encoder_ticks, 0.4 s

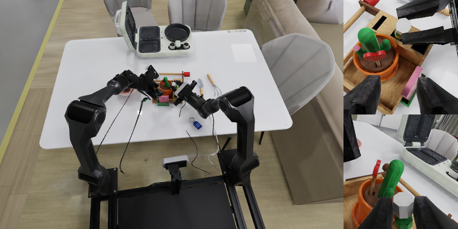R joints 26 116 -45 -13 -61 -17, 429 -52 100, 80 58 -14, 59 -72 37, 19. L joints -20 108 -75 -46 37 75, 399 33 115, 30 -57 -76, -90 -43 -3, 37. Camera -188 3 885, 50 -3 -87, -7 -100 -1
2339,3367,1540,1897,1356,1855,19,1823,3275,1194,1519,2471,2907,37

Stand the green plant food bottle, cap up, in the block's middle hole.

2313,3366,1529,1836,1370,1984,6,1823,3275,1194,1519,2471,2907,36
